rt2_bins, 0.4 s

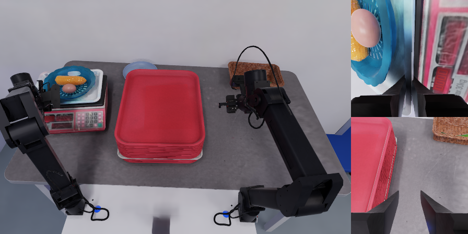R 306 -253 247, 64 9 -77, 13 -99 0, 37. L 390 512 114, 60 13 -79, -78 -12 -61, 6. Camera -273 -23 840, 65 -1 -76, 3 -100 4

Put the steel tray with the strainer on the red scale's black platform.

0 128 128 128 128 128 128 148 128 128 128 128 128 128 255
